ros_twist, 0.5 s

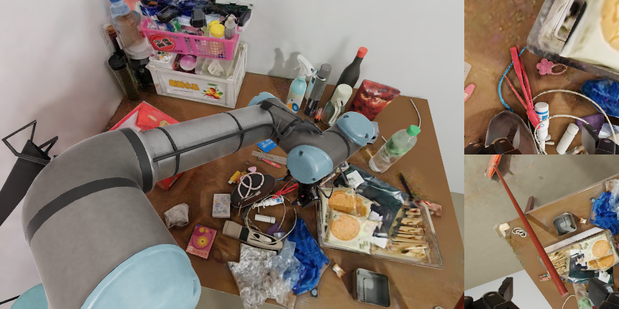R 372 -372 434, 47 -1 -88, 3 100 1, 87. L 578 32 96, -20 17 -97, -66 -75 0, 75. Camera 231 5 809, 42 30 -86, 58 -81 0

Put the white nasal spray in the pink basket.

right_twist: {linear: {x: 0.000, y: 0.000, z: 0.000}, angular: {x: 0.00, y: 0.00, z: 0.00}}
right_gripper: {position: 0.088}
left_twist: {linear: {x: 0.006, y: -0.015, z: -0.050}, angular: {x: 0.00, y: 0.00, z: 0.02}}
left_gripper: {position: 0.038}
